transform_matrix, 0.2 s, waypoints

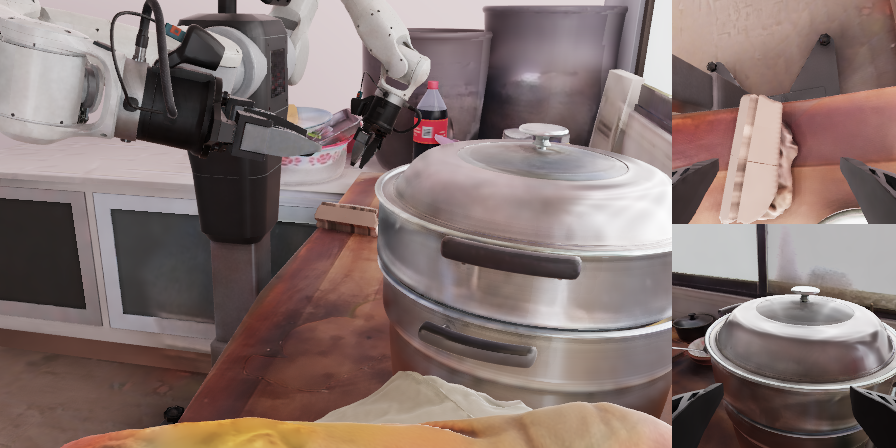R 251 -515 366, 85 45 -26, 47 -88 0, 80. L 165 315 146, -39 -21 -90, 10 96 -26, 78. Camera 429 -1128 499, -21 92 -33, 98 22 0
right matrix: 0.228 0.466 0.855 0.251 0.126 -0.885 0.449 -0.515 0.965 0.005 -0.261 0.366; gripper: 0.080
left matrix: -0.914 0.096 -0.394 0.165 0.189 0.960 -0.205 0.315 0.359 -0.262 -0.896 0.146; gripper: 0.078

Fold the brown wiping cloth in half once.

done
